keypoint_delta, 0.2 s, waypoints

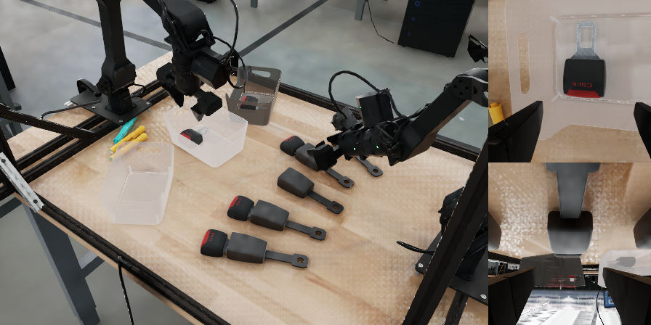R 185 640 812, -57 53 62, -73 0 -68, 67. L -131 593 891, -4 98 22, 73 18 -66, 61. Camera 705, 0 65 76, 100 0 0

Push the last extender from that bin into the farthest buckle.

R517498512517502505503502507 L500500500497499503503501497
